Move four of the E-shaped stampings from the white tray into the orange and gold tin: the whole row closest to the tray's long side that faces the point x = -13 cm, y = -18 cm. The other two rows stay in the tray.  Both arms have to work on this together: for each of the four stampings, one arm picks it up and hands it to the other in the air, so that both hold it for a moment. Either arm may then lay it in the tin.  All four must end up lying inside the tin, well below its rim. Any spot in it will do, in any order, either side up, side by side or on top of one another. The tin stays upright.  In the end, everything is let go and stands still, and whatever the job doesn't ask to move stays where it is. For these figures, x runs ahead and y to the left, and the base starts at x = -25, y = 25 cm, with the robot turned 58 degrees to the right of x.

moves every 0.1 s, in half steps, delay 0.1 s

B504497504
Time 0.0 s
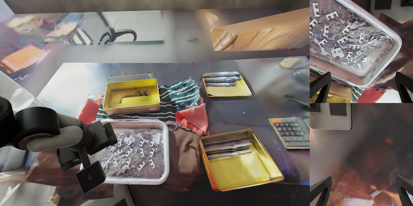C554 R499598202500600502584499555089e485511126 L454598276498600498414498449090e381510297

R504498500 B509495508
R504498500 B513492512
R504498500 B516490512
R503498499 B516490514
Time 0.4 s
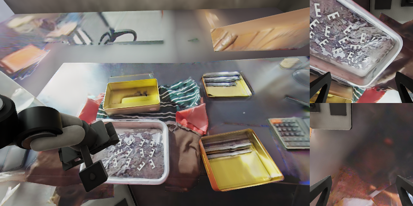C554 R501598203500600502583499555089e487511127 L455598276498600498415498448090e382510297

B516490514
B516490514
B516490513
B517489513
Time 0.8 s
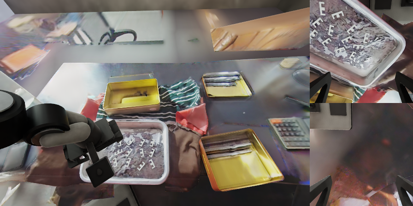C554 R506598206499600502581499558089e495511129 L458598278498600498416498445090e384510296

B517489513
B517489514
B517489514
B516490514
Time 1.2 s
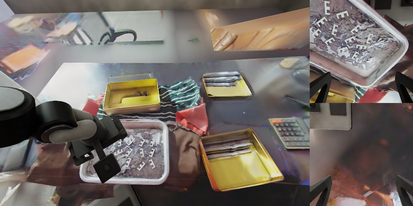C554 R511598209499600502580499561089e502511132 L460598279498600498418498443090e386510295

B516490514
B516490514
B516489514
B517489514
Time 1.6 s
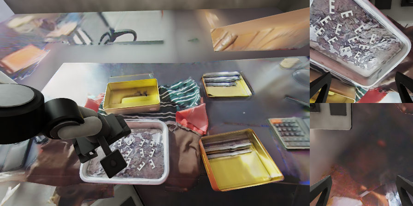C554 R515598212499600502578499563089e508511135 L463598281499600498420498440090e388510295

B517489514
B517489514
B517490514
B516490514
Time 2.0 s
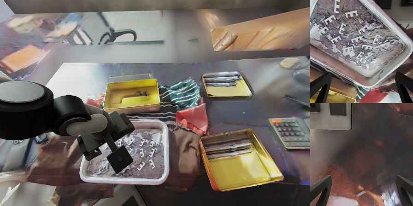C554 R520598215499600502576499565089e515511138 L465598283499600498422498438090e390510294

B516490514
B516489514
B516489513
B517489513
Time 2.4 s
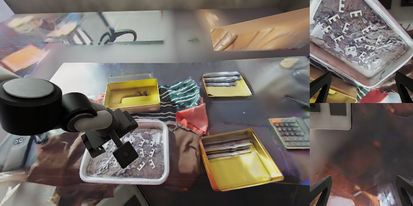C554 R524598219499600502574499567089e522511141 L467598284499600498423498436090e392510294

B517489513
B517490514
B516490514
B516490514
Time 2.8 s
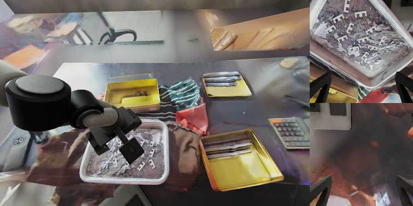C554 R528598222499600502572499569089e527511144 L470598286499600498425498434090e394510293

B516489514
B516489514
B517489514
B517489514
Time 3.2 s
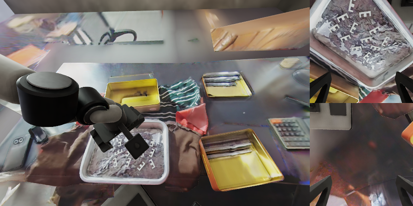C554 R532598226499600502570499572089e535511149 L472598288499600498427498431090e396510293

B517490514
B516490514
B516490513
B516489514
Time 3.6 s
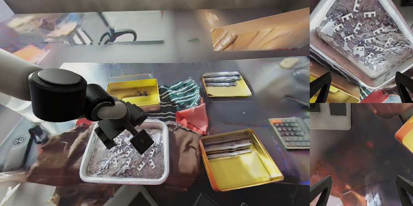C554 R536598230499600502568499574089e541511153 L474598290499600498429498429090e398510293

B516489514
B516489514
B512492510
B508495505
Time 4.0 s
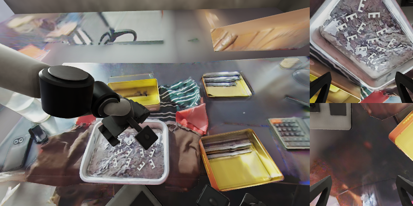C554 R540598234499600502566499576089e546511156 L476598292499600498432498427090e400510293

hold
hold
hold
hold
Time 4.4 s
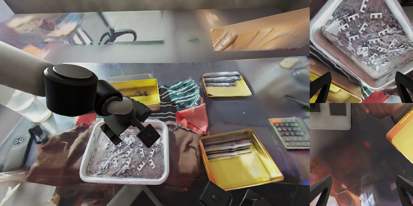C554 R541598234499600502565499576089e548510157 L477598293499600498432498427090e401511293

R500500500500474500460 L506516492500504500460
R500500500500448500460 L513532485500508500460
R507498493497428497469 L522552474500514500460
R513498493497418494490 L525564468500516500476
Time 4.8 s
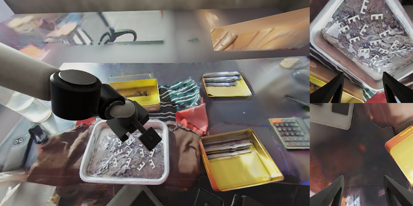C554 R539598236498600503536498593044e546508155 L479602291499600499428498430038e404513294

R509498492499438496500e489468497 L521550473499512499491e535524511
R509500492497438497500e493474504 L522548474500512497500e536522510
R511494503502422496500 L526554478503514497500
R510492507502436496500 L525544480500512497500
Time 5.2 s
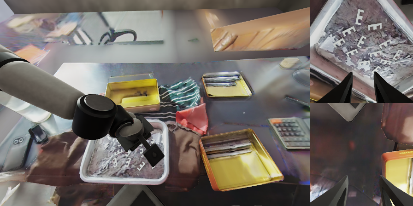C554 R540599234497600501492498600043e545503154 L482612287499600499424498435029e410519296

R507498499499436496500 L519552474499512499500
R507498502502420496500 L519562477501514499500
R507498505500436497500 L517554477500514500500
R506500503500438497500 L517550474499514499500
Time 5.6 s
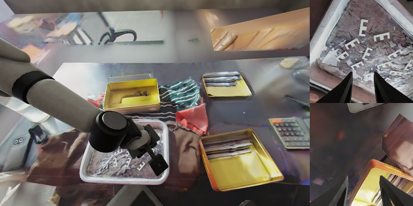C554 R540598233498600501440498580043e546504157 L486624282499600499418499443029e416528297

R504498504500432497500 L516552479499512499500
R504500504500438497500 L516550482500512497500
R501500504501466499500 L508532482500508500500
R500500503500472500500 L508526488500506500500
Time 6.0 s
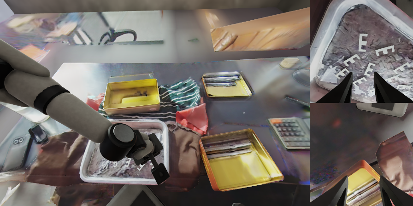C554 R541598234500600502414499550043e548506161 L489633279500600500414499448029e420534297

R501502499500466500500 L509526492500506500500
R501502501500468500500 L506528492500506500500
R500504500499476499500 L505522487499506499500
R499504501500480500500 L506518489500506497500
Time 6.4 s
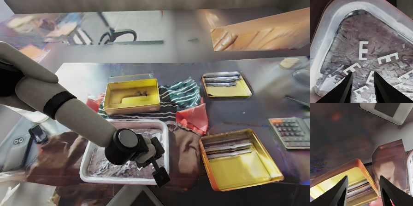C554 R541598234500600502406499533043e549507163 L490636279499600500413500451029e422536296

R499502501500482500500 L505516493
R497502500500484500500 L505514493
R496500501500486500500 L502514493500504500500
R496500501499486501500 L503512494
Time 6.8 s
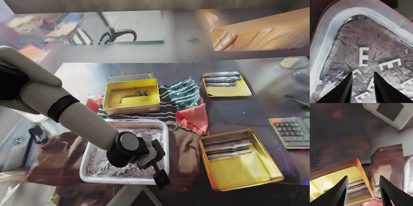C554 R542598234500600502402500521043e550509164 L491639278500600501412500452029e423539296

R496500501500486500500 L503512494500504500500
R496502501500490500500 L503510494
R494502500 L500506494
L500504494
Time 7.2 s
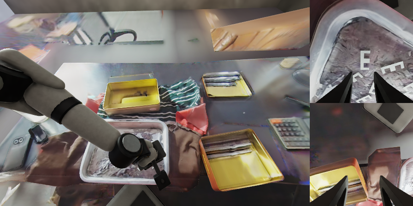C554 R541598234500600501401500515043e550510165 L491641278500600501412500453029e424540296

L500502497
L500502497
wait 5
L499504499
L500508497
L499512496500502500500
L499510496
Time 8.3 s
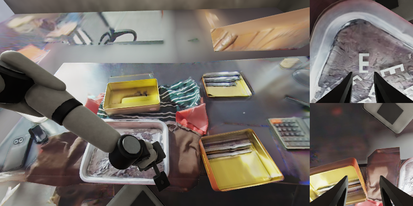C554 R541598234500600501401500515043e550510165 L491642277500600501411500454029e424540295

L500510497
L500510497
L502510496499502499500
L502508496
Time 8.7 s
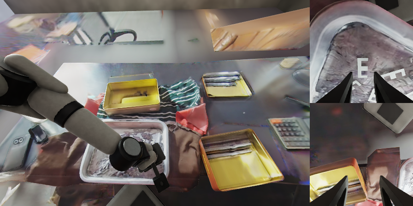C554 R541598234500600501401500515044e550510165 L491644276500600500411501455029e425542295

L500508500
L501506501
L501506501
L500500500
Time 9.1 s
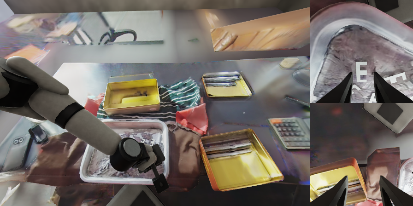C554 R541598234500600501401500515044e550510165 L491645276501600500410501456029e425542295

hold
L500498500
L500496500
hold
L499500501
hold
L500500500500500500495
L500500500500500500495
L500500500500500500495
L501500501500500500495
L503500503501500499495
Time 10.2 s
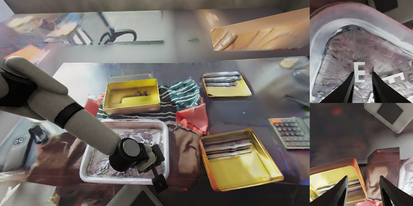C554 R541598234500600501401500514044e550510165 L490645276500600500410500456022e425542295

L503500503501500499495
L503500503501500499495
L503500503501500499495
L500500503500498500495
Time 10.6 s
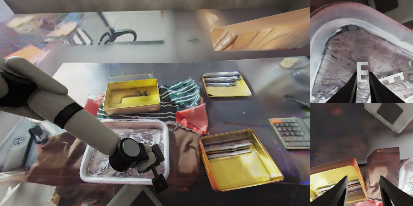C554 R541598235500600501401500514044e550510165 L490645276500600500410500456015e424542295

L500500503500498500495
L500500503500500500495
L500500503500500500495
L501500504500498500495
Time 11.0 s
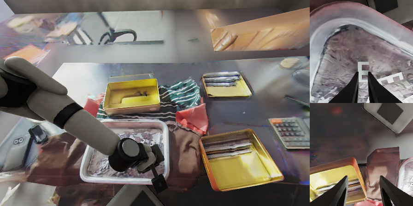C554 R541598235500600501401500514044e550510165 L490645276500600500410500456012e424542295

L501500504500498500495
L500500503500498500508
hold
hold
